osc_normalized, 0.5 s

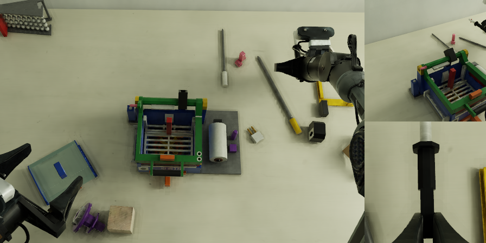R 520 -324 60, 53 -1 -85, -1 -100 1, 10. L 180 191 274, 82 -48 -32, -51 -86 0, 99. Camera 3 2 849, 42 -3 -91, 0 -100 4

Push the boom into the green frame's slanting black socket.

[-0.050, 0.194, 0.094, 0.017, 0.002, 0.057, 1.00, 0.030, -0.066, -0.022, -0.070, 0.146, -0.012, -1.00]
